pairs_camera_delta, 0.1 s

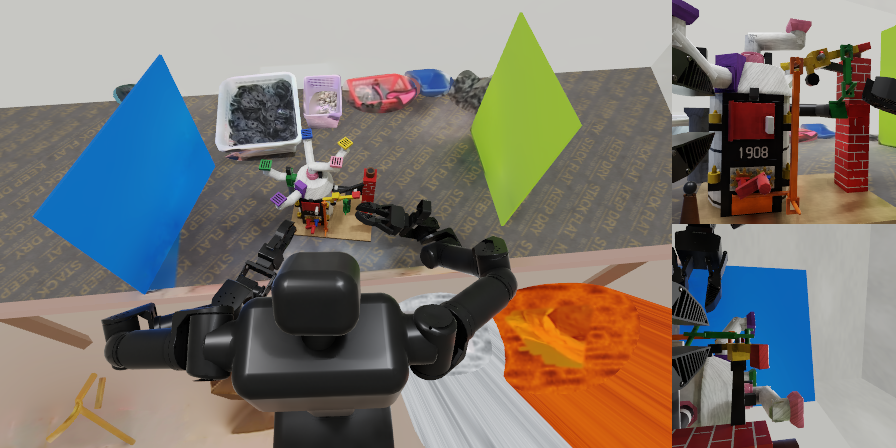R 75 -40 1172, -95 -23 -22, 10 -86 49, 17. L -145 6 1188, 43 -78 44, 2 50 87, 31. Camera 1178, -1 -49 -87

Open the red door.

R: position x=+1 y=+0 z=-1 rotation rx=+0.2 ry=+0.0 rz=+0.2 grip=+1 | L: position x=+11 y=-3 z=+4 rotation rx=+0.1 ry=+0.0 rz=+0.0 grip=+1
